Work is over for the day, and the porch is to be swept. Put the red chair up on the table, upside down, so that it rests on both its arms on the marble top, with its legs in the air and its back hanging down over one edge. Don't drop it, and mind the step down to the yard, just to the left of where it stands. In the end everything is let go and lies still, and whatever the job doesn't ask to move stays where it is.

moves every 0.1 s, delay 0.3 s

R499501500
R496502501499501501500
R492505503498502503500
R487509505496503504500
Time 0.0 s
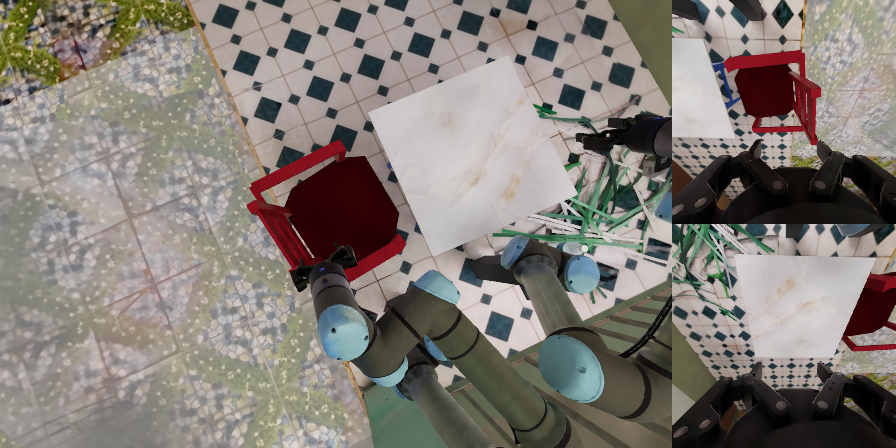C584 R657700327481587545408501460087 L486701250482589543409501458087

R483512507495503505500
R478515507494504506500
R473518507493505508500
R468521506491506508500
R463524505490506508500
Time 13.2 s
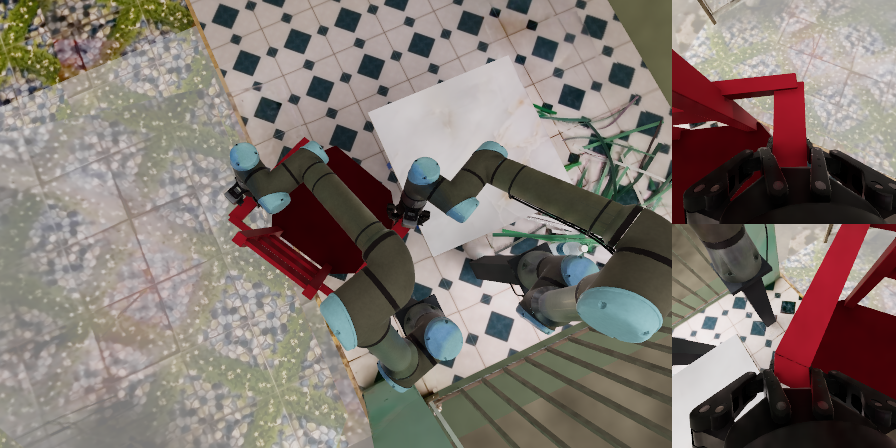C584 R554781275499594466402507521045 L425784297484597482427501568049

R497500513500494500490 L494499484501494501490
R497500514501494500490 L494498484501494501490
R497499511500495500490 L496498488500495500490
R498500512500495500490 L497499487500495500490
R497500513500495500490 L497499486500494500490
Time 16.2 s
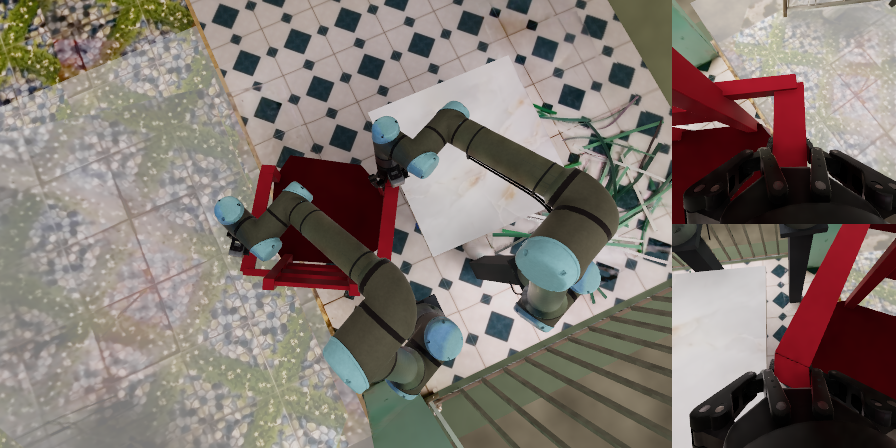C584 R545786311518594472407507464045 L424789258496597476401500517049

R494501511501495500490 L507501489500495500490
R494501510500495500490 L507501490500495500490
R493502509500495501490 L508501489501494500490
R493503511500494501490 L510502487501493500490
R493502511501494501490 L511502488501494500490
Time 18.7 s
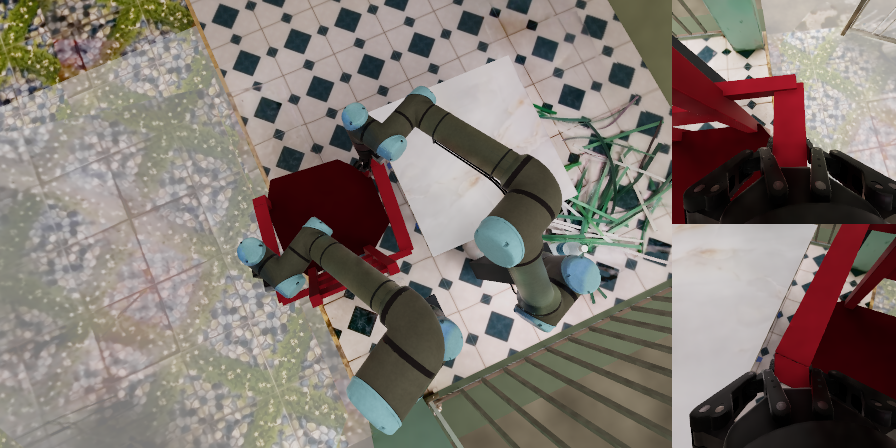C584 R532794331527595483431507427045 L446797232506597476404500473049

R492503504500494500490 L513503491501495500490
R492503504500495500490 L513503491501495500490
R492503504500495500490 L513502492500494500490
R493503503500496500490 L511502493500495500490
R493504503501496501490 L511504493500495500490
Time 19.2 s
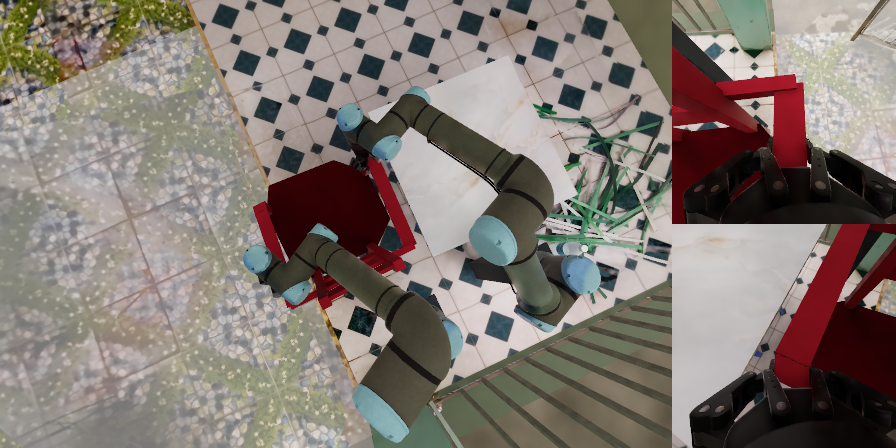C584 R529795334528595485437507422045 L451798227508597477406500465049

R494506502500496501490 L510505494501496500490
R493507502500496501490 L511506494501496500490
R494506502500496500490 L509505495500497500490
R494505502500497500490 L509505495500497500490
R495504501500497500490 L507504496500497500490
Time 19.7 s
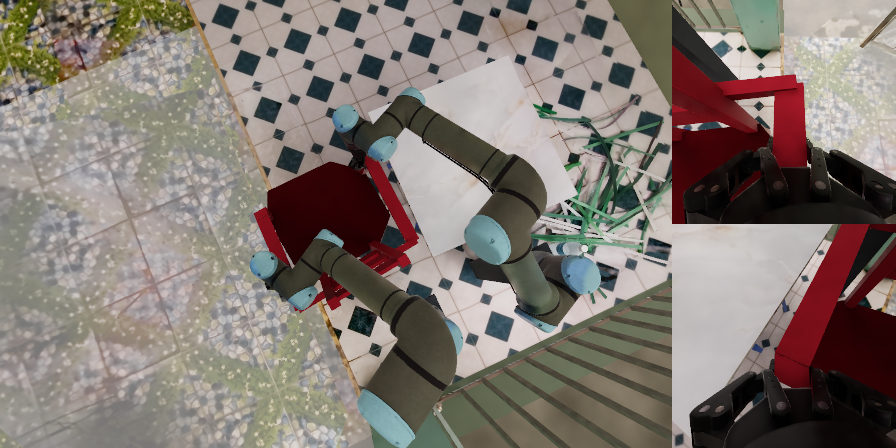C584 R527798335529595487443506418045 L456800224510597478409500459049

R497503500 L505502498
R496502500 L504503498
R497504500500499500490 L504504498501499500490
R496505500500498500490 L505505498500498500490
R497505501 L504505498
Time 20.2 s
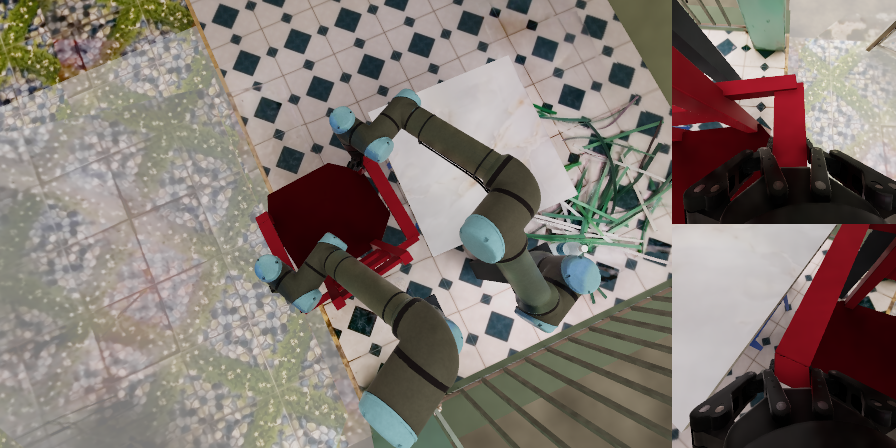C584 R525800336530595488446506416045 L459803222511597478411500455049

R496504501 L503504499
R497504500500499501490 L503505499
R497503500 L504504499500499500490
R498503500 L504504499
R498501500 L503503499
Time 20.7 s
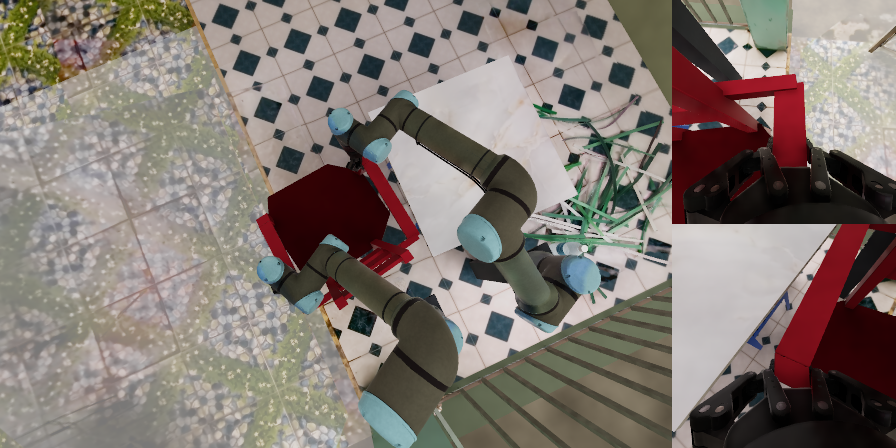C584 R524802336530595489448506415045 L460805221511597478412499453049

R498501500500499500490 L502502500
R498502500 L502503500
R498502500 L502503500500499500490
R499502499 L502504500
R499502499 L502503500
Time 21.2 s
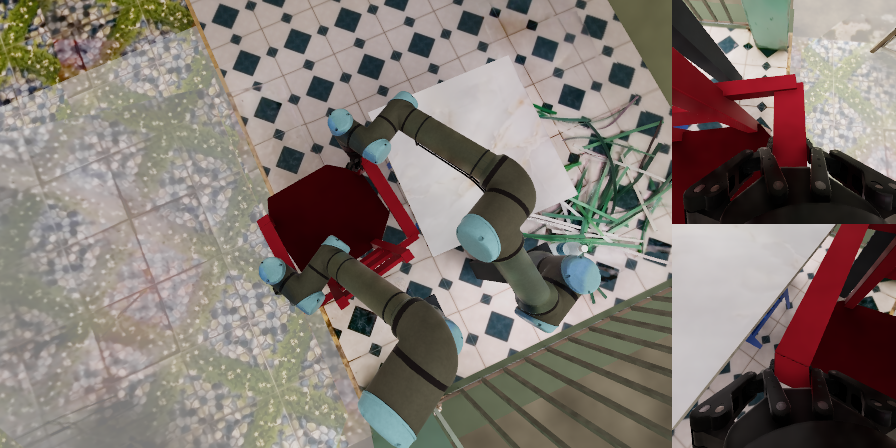C584 R524804337530595489449506414045 L461806220511597478412499453049

R499502499 L502503500
R499503499 L502503500
R499503499 L502504500
R499504499 L502504500
R500500500 L500500500
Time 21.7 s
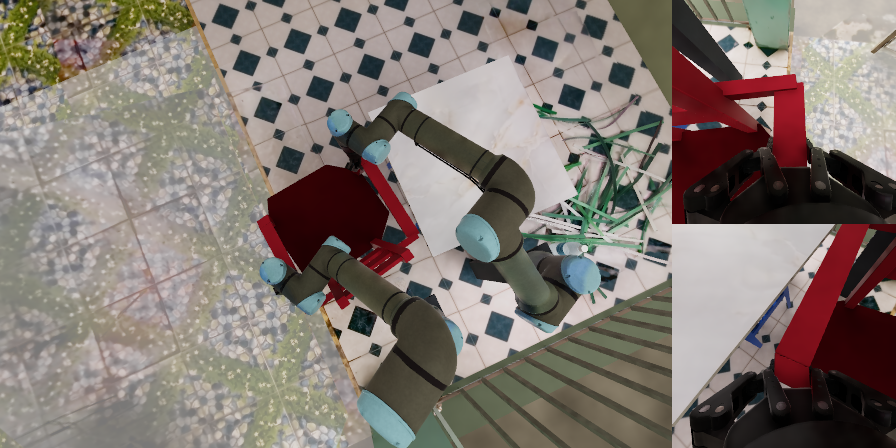C584 R524805337530595489449506414045 L462807220511597478412499452049

L500500500
R501494499
R500494500
R500494500
R499496501
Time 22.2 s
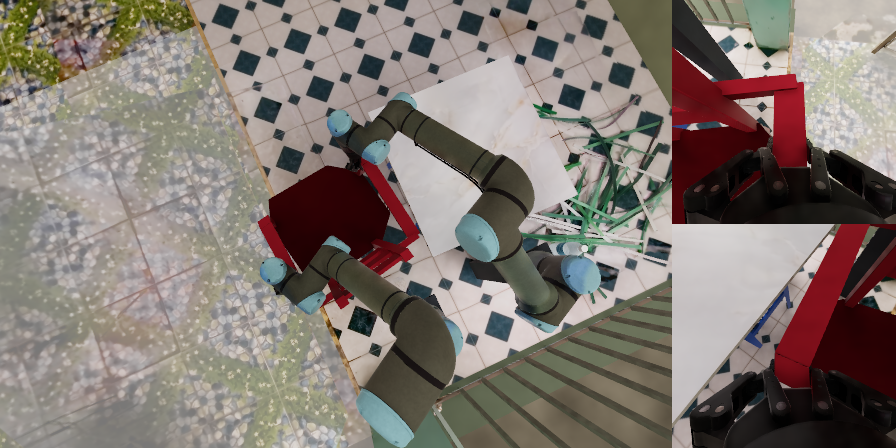C584 R524805337530595489449506414045 L462808220511597478412499452049

R499496501
R499497501 L500501501
R500499500499500499490 L500502500
R500501500 L500503500
R500503500499500497490 L501503499
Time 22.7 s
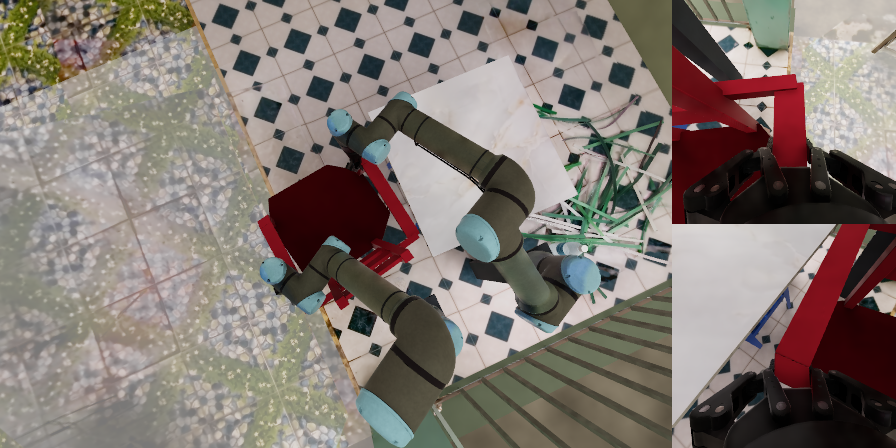C584 R524804337530595489449506414045 L462808220511597478412499452049

R501506500 L502503499499500499490
R501506499 L502503498
R501504499 L501502499
R500503500
R501503499
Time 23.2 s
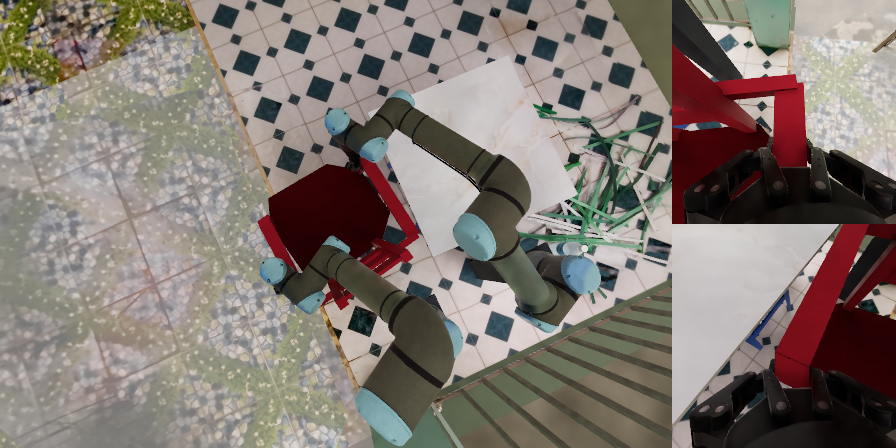C584 R524804337532594488449507414046 L462809221511597478412500452049

R501503499
R500502500
R500501500
hold
hold
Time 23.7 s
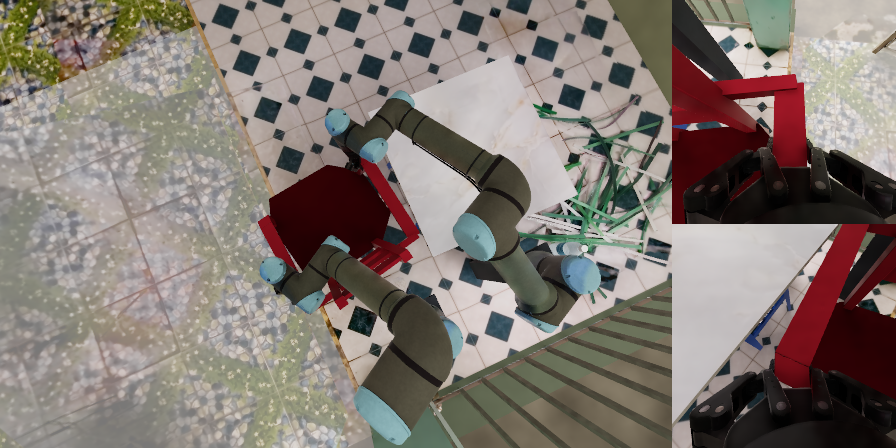C584 R524805337532594488449507414045 L462809220512597478412500452049

hold
L500500500500500500521
L500500500500500500521
L500500500500500500521
L500500500500500499515
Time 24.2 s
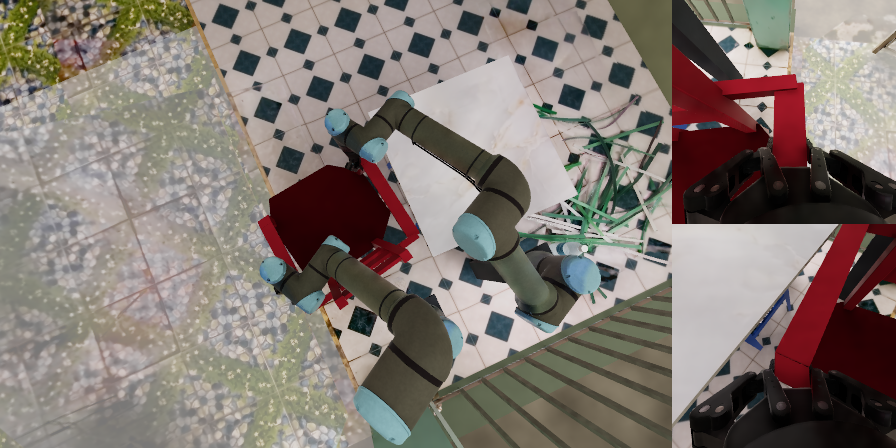C584 R524805337532594488449507414045 L462809220512597478412500452049

hold
hold
hold
hold
hold
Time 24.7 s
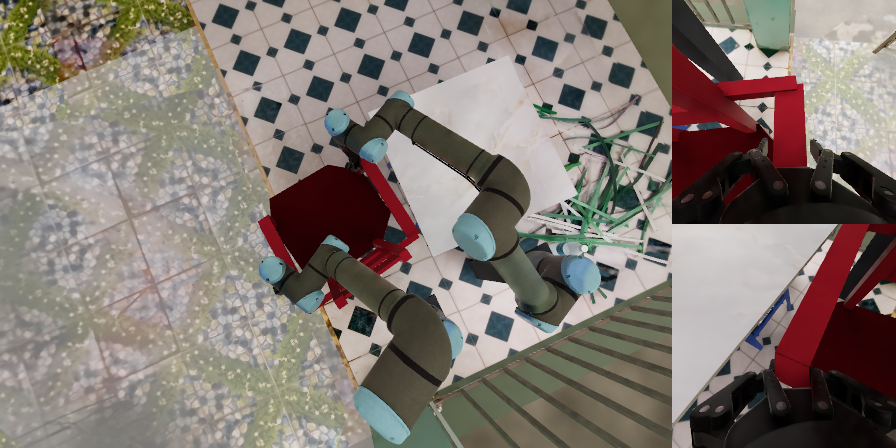C584 R524805337532594488449507414045 L462809220512597478412500452070

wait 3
L499483499501500500517
L499466499501500499517
L486453492505500493517
L475455485508500488500
L463459476511500483500
L461465474511500482500
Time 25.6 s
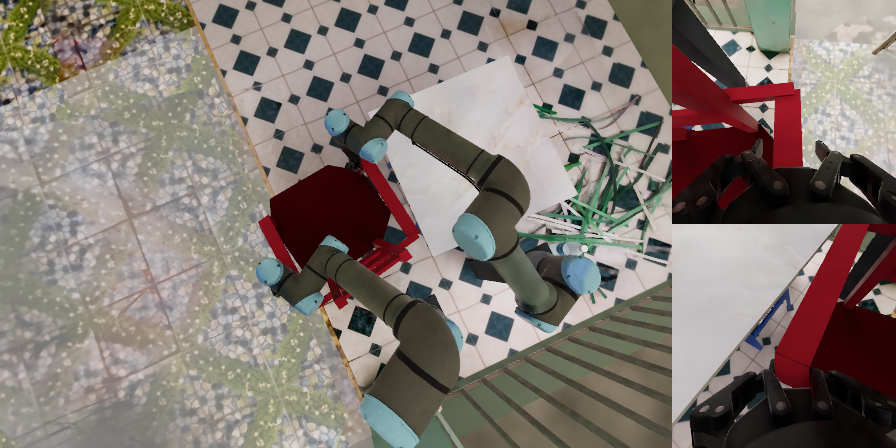C584 R524805337533594488449507414045 L461802220514597479412502452086

L457468472511500483500
L457469472511500484500
L466475478508500488500
L474482484506500491500
L489492493503500496500
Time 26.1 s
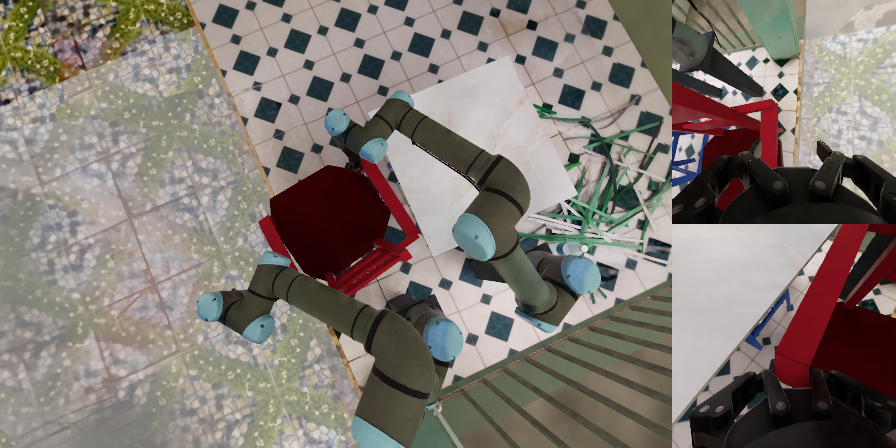C584 R524805337533594488449507414045 L444784209539592495417532455087

L495497496
hold
hold
hold
hold
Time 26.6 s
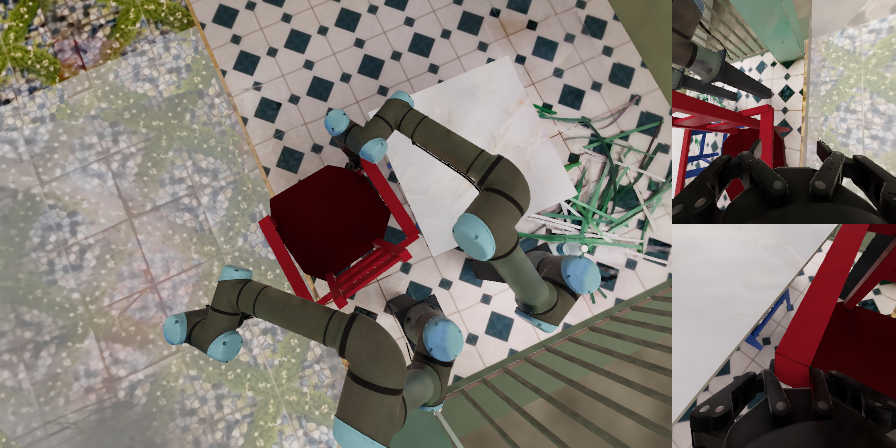C584 R524805337533594488449507414045 L436778204548588501421544457087

L501505502501500498500
L504521506505500492500
L508544512512498484500
L513565517518495477500
L515578521523491474500
L516585522526488473500
L514588521527484474500
L512586519526481476500
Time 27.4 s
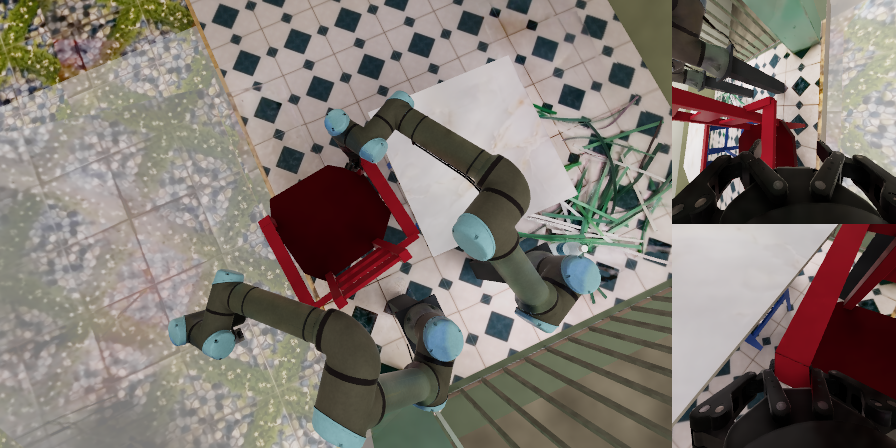C584 R524805337533594488449507414045 L439795208565574517434566464087

L509582516523478480500
L506573511519479484500
L504558507514482488500
L503537504508489493500
L502517502503495497500
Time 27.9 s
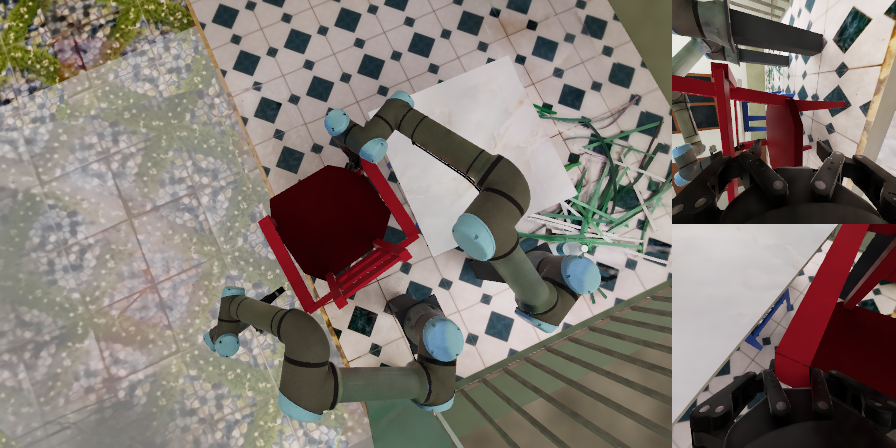C584 R524805337533594488449507414045 L445833217574531560472595485087

L501505500
L501502499
hold
hold
hold
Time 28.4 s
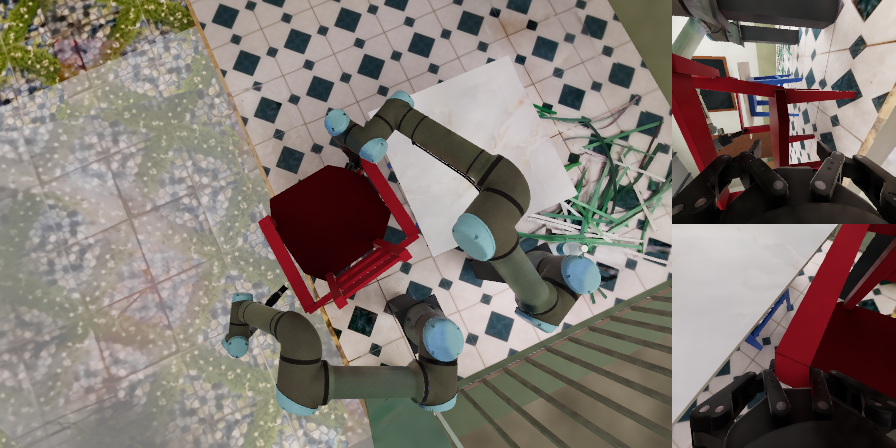C584 R524805337533594488449507414045 L446846219567519572482598491087

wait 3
L505501504501500498478
L509501508502501497478
L512501512502501497479
L512501512502502497495
L513501512502501497500
L512500512502501497500
L510501510502501497500
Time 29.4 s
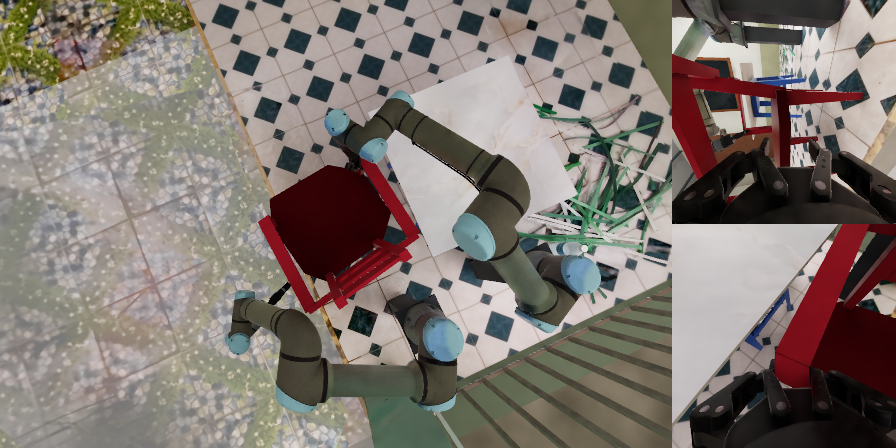C584 R524805337533594488449507414045 L449846221568515571485599493066

L510500510502502497500
L511501510502502497500
L512501512502501497500
L512501511502501497500
L512501511502501497500
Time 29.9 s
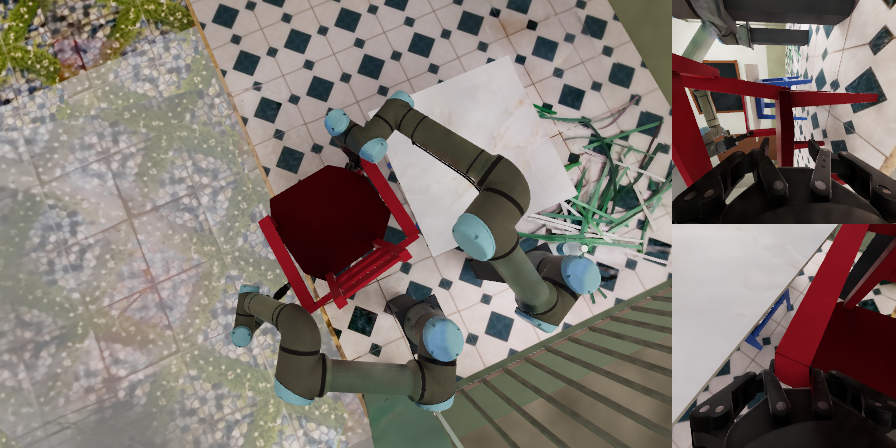C584 R524805337533594488449507414045 L455847226571510570490599497065

L512501511501502497500
L511501510501501497500
L507501507
L506500506
L506501506501501499500
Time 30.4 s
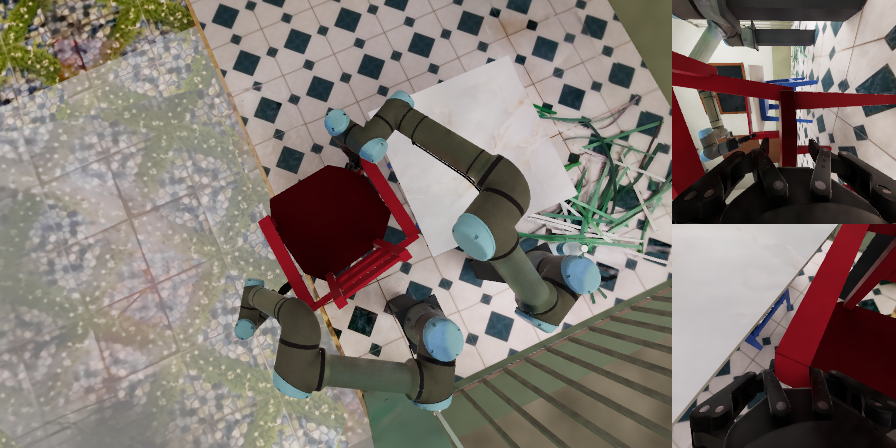C584 R524805337533594488449507414045 L460847230572504569494600500065

L507500507
L505500507
L506500506
L504499506
L503498506500500499500
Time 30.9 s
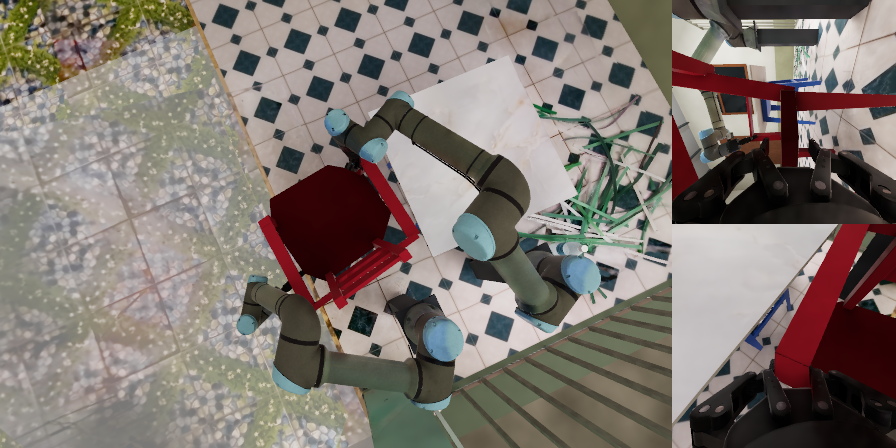C584 R524805337533594488449507414045 L463848233573502568497600501065

L503499506
L503499505
L504500504
L503499504
L502499504
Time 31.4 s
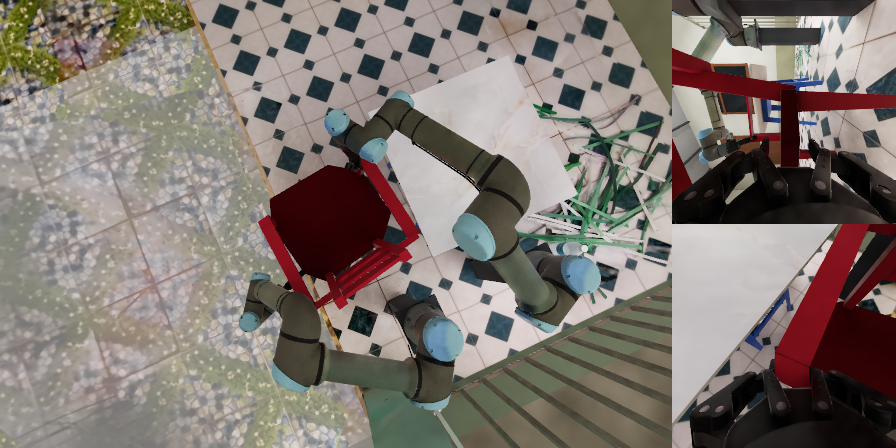C584 R524805337533594488449507414045 L466848235573501568498600501065

L501498503
L501498503501500500500
L500498503
L500499504
L501500503
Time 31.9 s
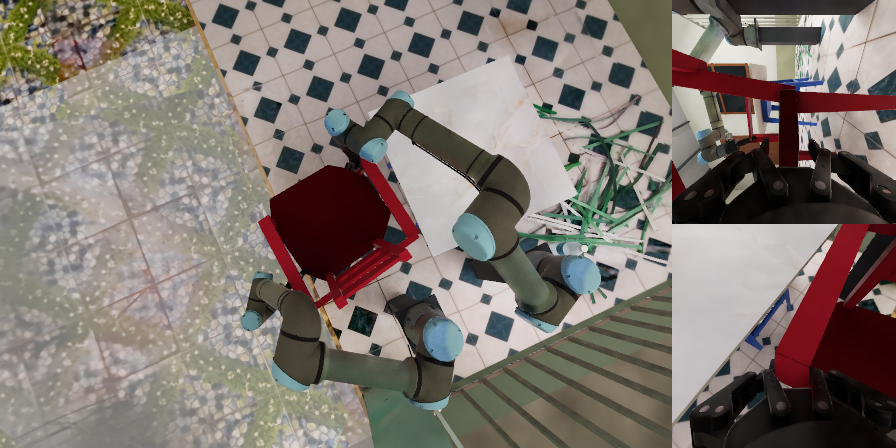C584 R524805337533594488449507414045 L467848236573501568498600501065

L502500503
L502500503
L502500503
L501499503
L501499503
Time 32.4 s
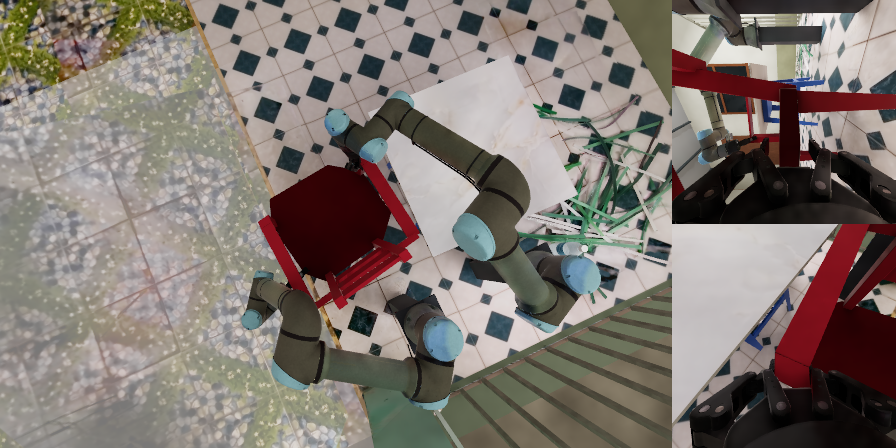C584 R524805337533594488449507414045 L468848237573500568498600502065

L501498503501501500500
L500498503
L500499502500501500460
L500500501500500500460
L500500501500500500460
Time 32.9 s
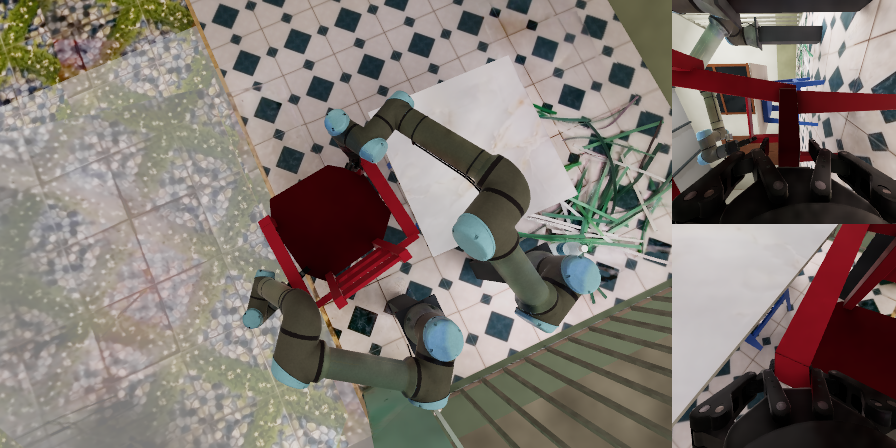C584 R524805337533594488449507414045 L469848237573500568498600502065

L499499501500500500460
L500500501499500500469
L500500501500500500469
L500499501500500500469
hold
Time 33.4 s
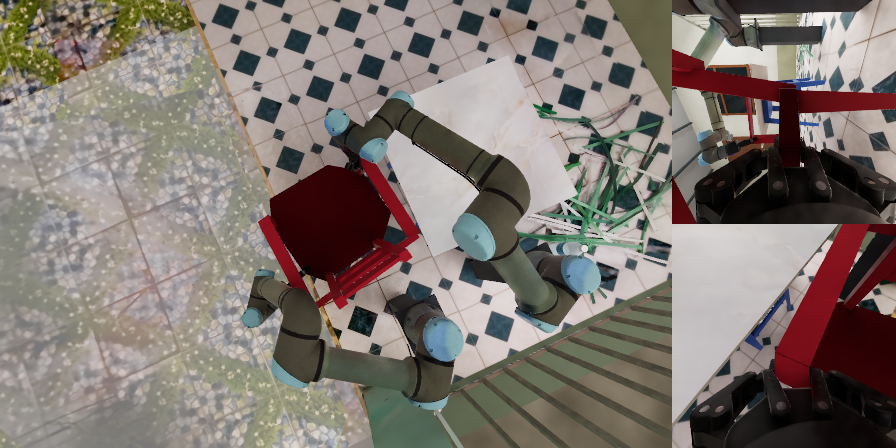C584 R524805337533594488449507414045 L469848238573500568499600502031

hold
hold
hold
hold
hold
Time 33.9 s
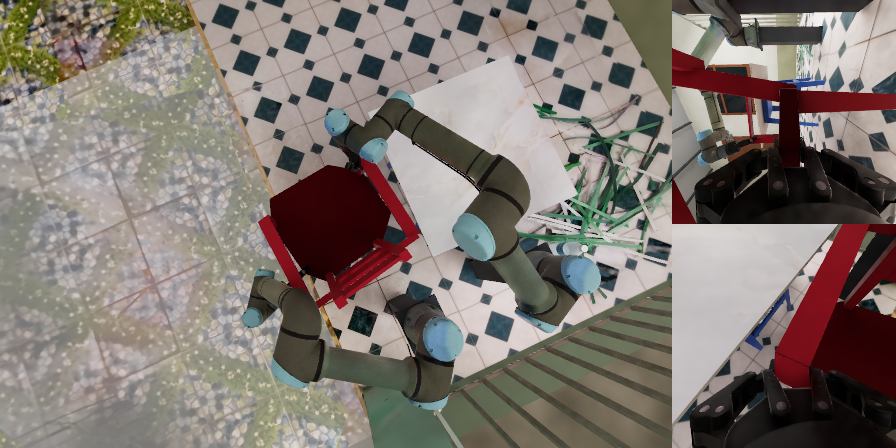C584 R524805337533594488449507414045 L469848238573500568499600502031

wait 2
R500494499 L499493500
R500488498501501502490 L499486500
R500476499501501503490 L497472501501500502490
R499468501501500503490 L496463502501500503490
R499460505500499504490 L495450506502500506490
R500455508500499506490 L494443509502500509490
R503454512500499508490 L494438514502500512490
R505457513500499508490 L493440515503501513490
R507460516500499509490 L494441518503502514490
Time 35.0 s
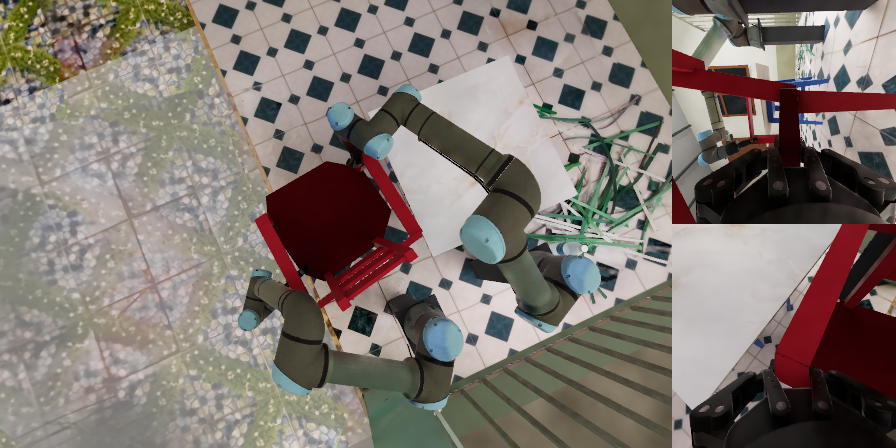C584 R524792338528595490449506414045 L468834239573502568494600503031

R508462517500499510490 L494442520504502516490
R510463518501499511490 L495442523504502517490
R511464518501500510490 L494443524504503517490
R512465519501500510490 L495444526504504516490
R513466519501501510490 L495444527505504517490
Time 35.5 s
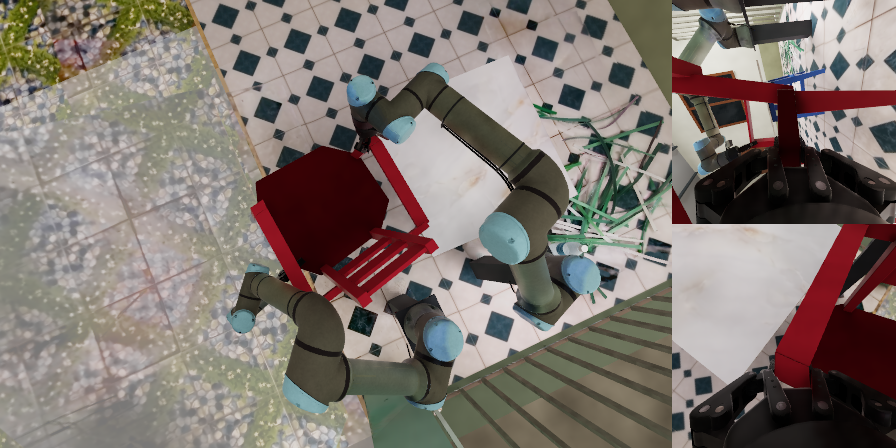C584 R527773345515598490451499413046 L465807246573515567472596508031

R516466520502501510490 L497446530505505517490
R517465519503502510490 L497446531506505517490
R519465520503503509490 L498448534506506516490
R520465519503503509490 L498448534506506516490
R522466519503503508490 L499449537506507516490
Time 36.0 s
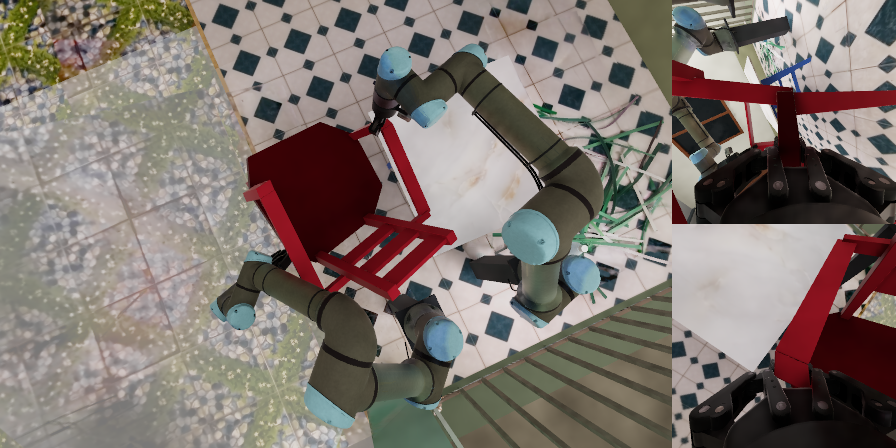C584 R533758354499600493450493413046 L462782258571530564449584517032

R523465518503503508490 L501449536506507516490
R525464518504504507490 L502450538507507515490
R526464517504505507490 L504450538507507515490
R527463516504505506490 L505451538508507514490
R528462516504505505490 L507450538508507514490
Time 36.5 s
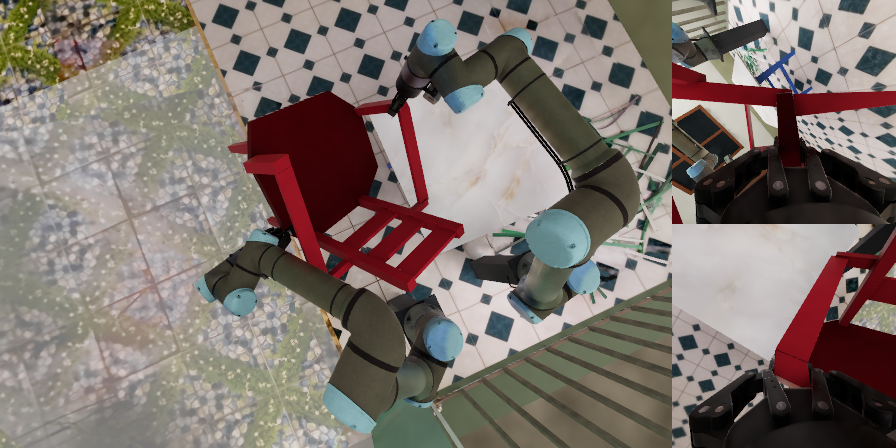C584 R544742363486599498447491415047 L462759274568541561433567530032

R530460514504504504490 L510451537509507513490
R532460513505505504490 L512450537509507513490
R533458511505505503490 L515450536509507512490
R534457511505505502490 L516449535509507512490
R536455510505505501490 L519450535510507512490
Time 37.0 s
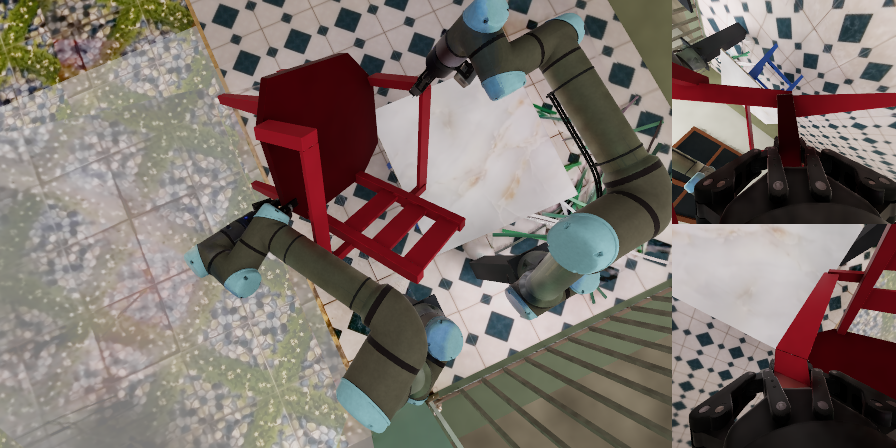C584 R557725371478597506442492419046 L465738292565548559424548545032

R537454509505505502490 L520450535511507512490
R540454507506506502490 L522451536513507512490
R541456506507506501490 L523451536513507512490
R540461504508506501490 L523455536515508513490
R539466503508507501490 L522458536515508513490
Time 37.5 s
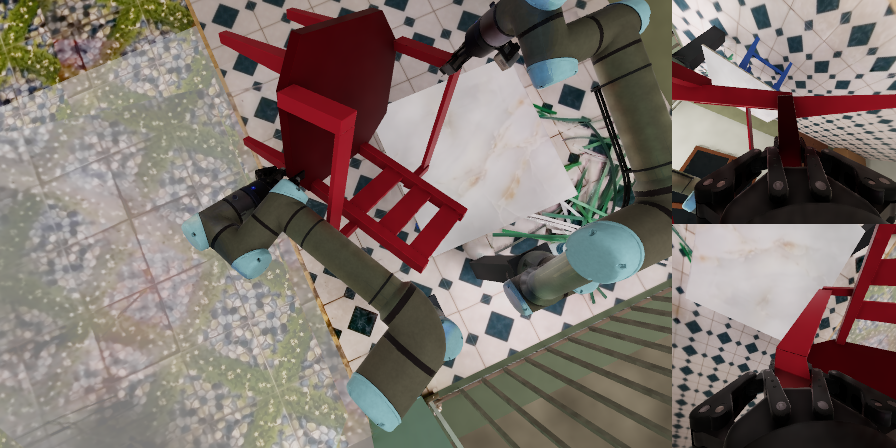C584 R574706376477596516435497424045 L472716308562551559423526558032

R524480501505504501490 L514473523511505509490
R510491500 L507486510505502504490
L501496500
L501497500
L501497500
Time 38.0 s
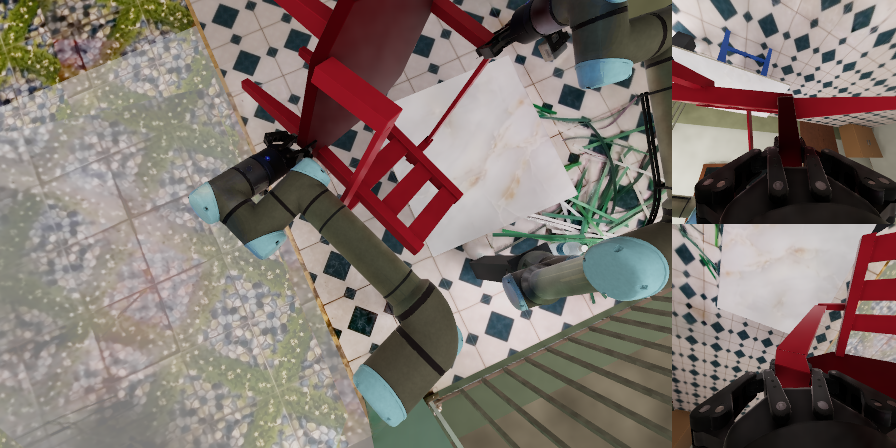C584 R590691377477593527429503430045 L480700322559550563427501568031

L501497500
L501497500
L501497500
R503498500501501501490 L503493505503501502490
R507496500502502501490 L505490509505502503490
R511494500503503502490 L507487513506503505490
R511493500503503501490 L507486512506503505490
R512493500503503502490 L508486513506503505490
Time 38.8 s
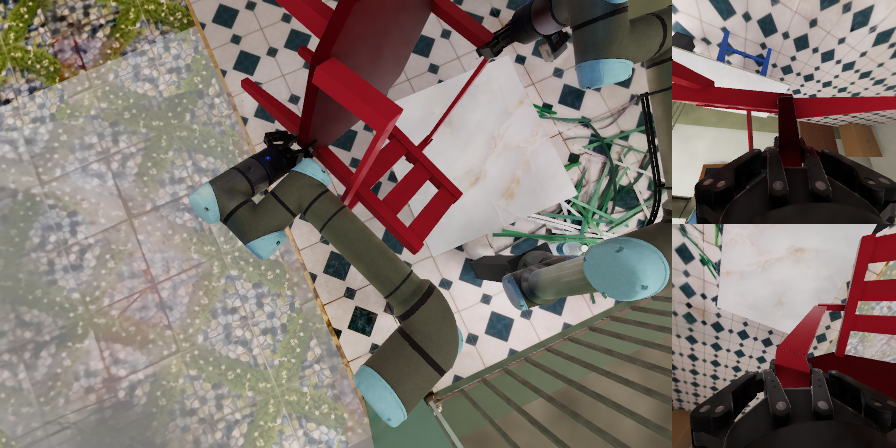C584 R590691378477593528428503430045 L481699322559550563427499569031

R509494500503502501490 L507488510505502504490
R510495500503502502490 L507488511506503504490
R509496500503502501490 L506488511506503505490
R511496500503503502490 L507486514507503506490
R510497500504503502490 L506488514507503505490
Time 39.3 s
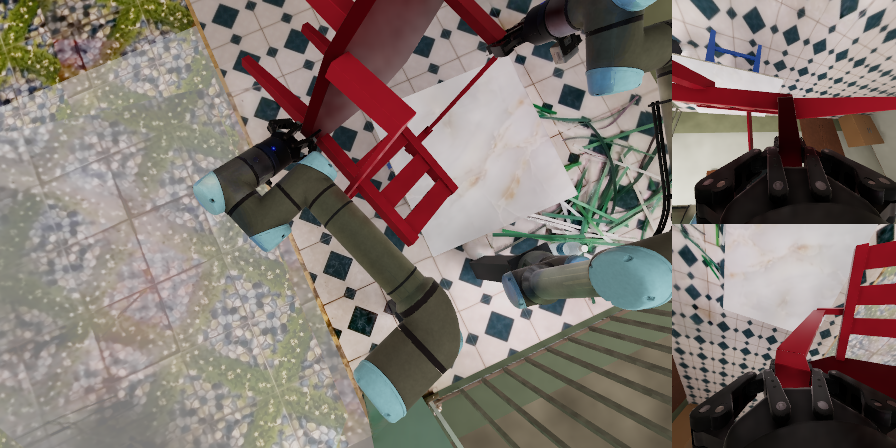C584 R595689378477591533425505434045 L483695328558549565430489571031

R510497500504503502490 L507488514507503505490
R506497499502502501490 L505492509505502503490
R507498500502502501490 L506491509505502504490
R507499500503503502490 L506491510505502504490
R510500500504504503490 L508488513507503506490
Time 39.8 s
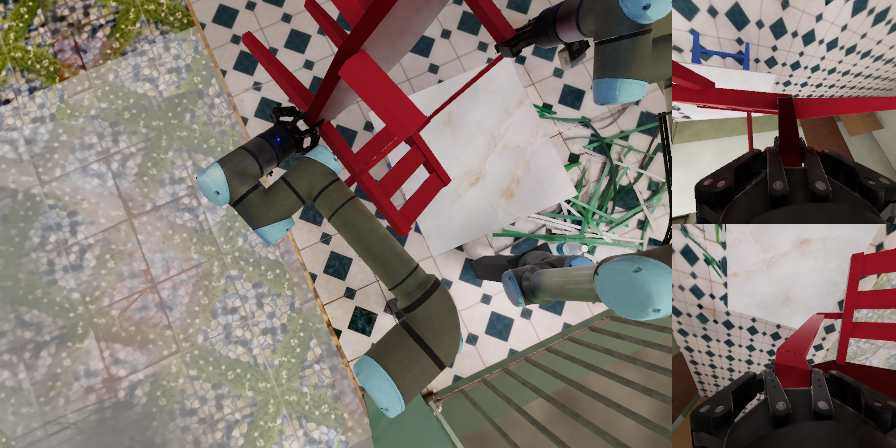C584 R600688378476589539422507437045 L485691333557547567435477572031

R509499500504503503490 L507488513507503506490
R509499500503503503490 L507489512507503505490
R508500500503503503490 L507490513507503505490
R508501500503503503490 L507490513507503505490
R509502500504503503490 L508490513507504506490
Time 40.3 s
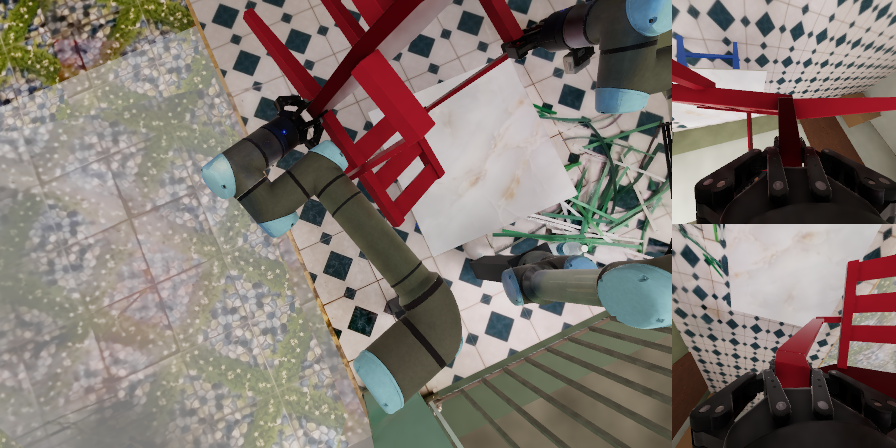C584 R604688378476587544419507441045 L488687338556545569439467572031

R509501501504503503490 L508489513507504506490
R508501500504503502490 L507490512506503505490
R507502501504503502490 L507490512507503505490
R508503501504503503490 L508490512507503505490
R509504502503503503490 L510488513508503506490
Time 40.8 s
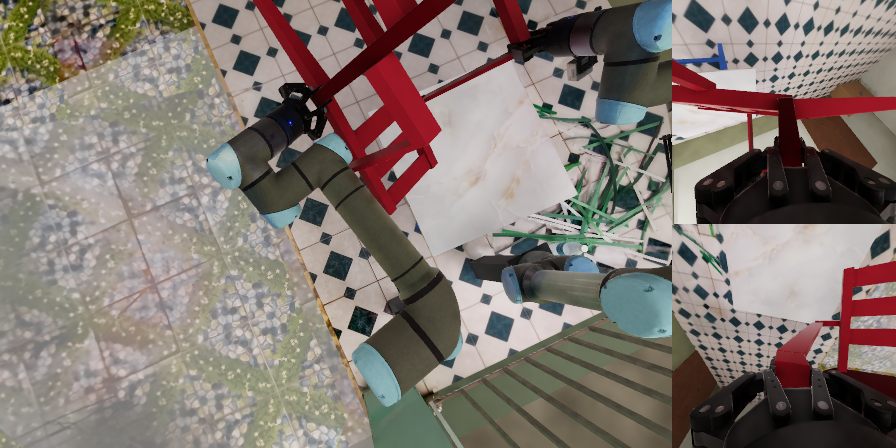C584 R608689378475583549416507446045 L490683343556543571446455571031

R509503501503503504490 L509488512507503506490
R507503501503503503490 L507490511506503505490
R507503501504503503490 L508491511506503505490
R507504502504503503490 L508491511507503505490
R508505502504503503490 L510489512507503506490
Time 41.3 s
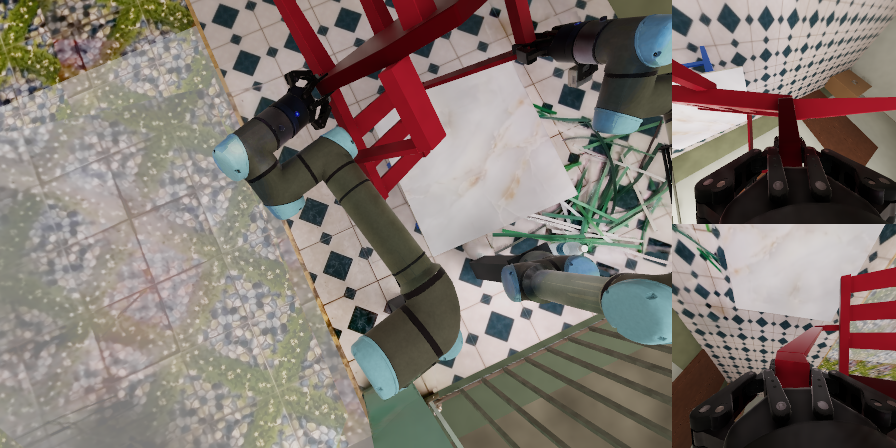C584 R612691379474579555414506450045 L493679349555541573453444568032

R508505502504503504490 L510490512507503506490
R507503501503503503490 L509490511506503505490
R507504501503503503490 L509491510507503505490
R506505502504503503490 L510491510507503505490
R507506503504503504490 L512490511507503506490
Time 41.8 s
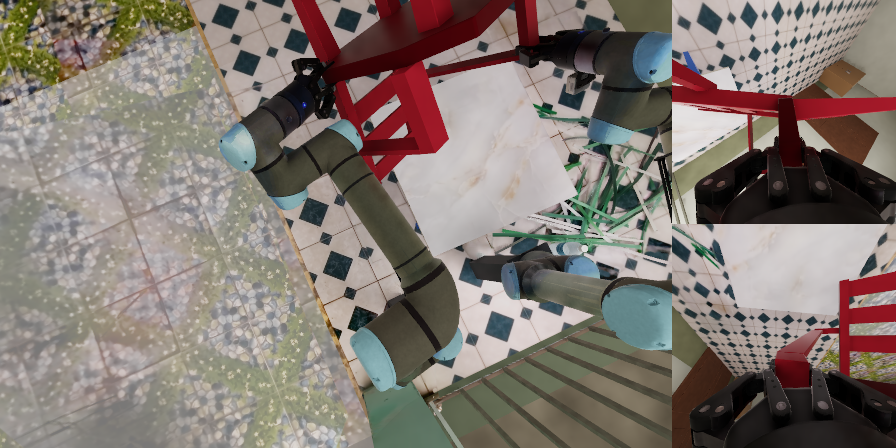C584 R616694380473575560411505455045 L497676354555538574460434564031

R507506503504503504490 L511491512507503505490
R506504502503503504490 L510491511506503505490
R506505502504503504490 L511492510507503505490
R507506503504503504490 L512491510507503505490
R507507503504503504490 L513491511507504505490
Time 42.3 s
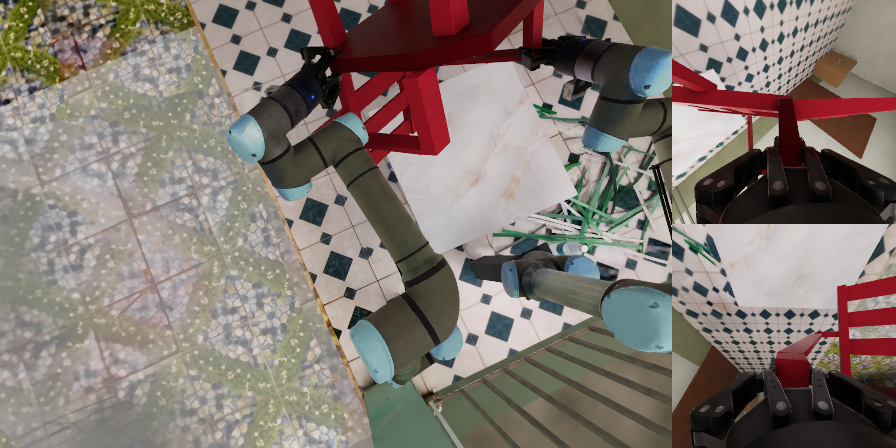C584 R620697381473570566409502460045 L501672359555535576468425558031

R507507503504503504490 L512492511507504505490
R506506503503502503490 L512491509507503505490
R507506503504503503490 L513492508507503505490
R507507503504503504490 L513493508506503505490
R508510503504503504490 L515494509507504506490
